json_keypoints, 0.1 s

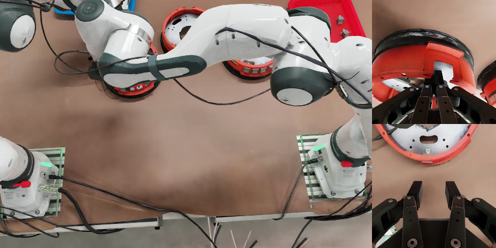R 243 198 150, 1 1 -100, -25 -97 -1, 38. L 435 181 48, -44 -23 -87, 49 -87 -2, 0. Camera -249 8 1085, 34 -2 -94, -7 -100 0
{"right": {"points": [242.5, 196.3, 270.4, 250.5, 225.9, 150.8, 235.7, 169.4, 150.1]}, "left": {"points": [488.0, 208.7, 151.6, 439.7, 172.5, 47.4, 429.7, 190.2, 47.9]}}

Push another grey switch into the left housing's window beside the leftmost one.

{"right": {"points": [230.4, 186.0, 272.0, 238.6, 214.3, 152.1, 222.4, 158.2, 152.0]}, "left": {"points": [479.8, 213.3, 123.0, 432.6, 176.3, 18.5, 422.7, 193.7, 18.8]}}
